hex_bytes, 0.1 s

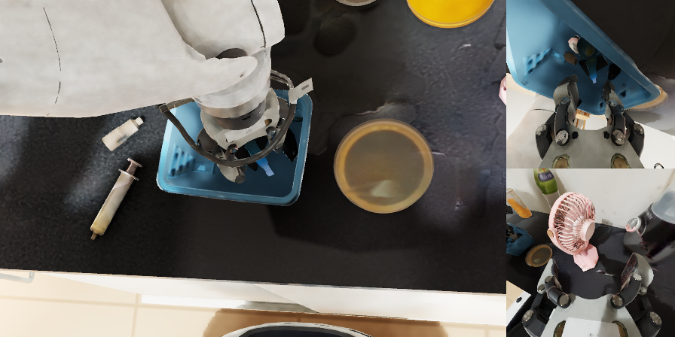R 254 534 182, -30 28 91, 95 4 30, 120. L -154 650 219, -9 99 -12, 89 14 43, 41. Camera 699, -22 93 29, 97 23 0

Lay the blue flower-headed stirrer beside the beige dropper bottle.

80080080080080080000080380083F800800800A6E
